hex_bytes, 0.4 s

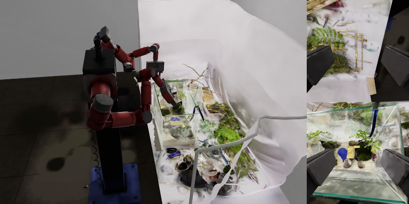R 132 993 1467, 51 84 16, 15 10 -98, 76. L 10 1167 2083, -5 98 -22, -95 -11 -28, 77. Camera 1308, 0 56 83, 100 0 0

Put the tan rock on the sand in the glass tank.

done
